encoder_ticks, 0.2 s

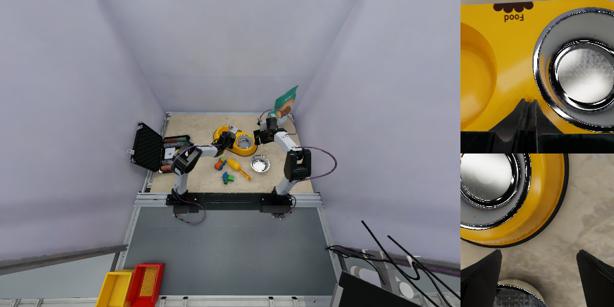R joints 8 97 71 -32 -13 -8, 387 -220 103, 47 29 -83, 36 -93 -12, 70. L joints -40 117 66 25 -6 -3, 427 -32 63, 75 -50 -43, -55 -84 1, 0. Camera -175 -3 959, 48 0 -88, 0 -100 0
2143,3150,2856,1680,1900,1958,70,1592,3374,2798,2335,1981,2009,0

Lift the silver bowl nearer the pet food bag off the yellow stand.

2195,3331,3121,1532,1955,1903,70,1591,3389,2794,2291,1983,2013,0
